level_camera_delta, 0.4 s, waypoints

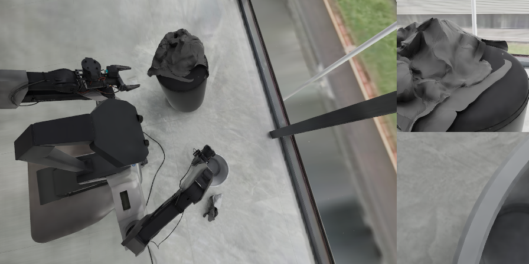R 28 979 -9, 14 98 10, 66 -2 -75, 15. L -318 630 378, 71 55 44, 49 8 -87, 95. Camera 1205, 0 99 17, 100 0 0

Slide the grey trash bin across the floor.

R480495520502500501485
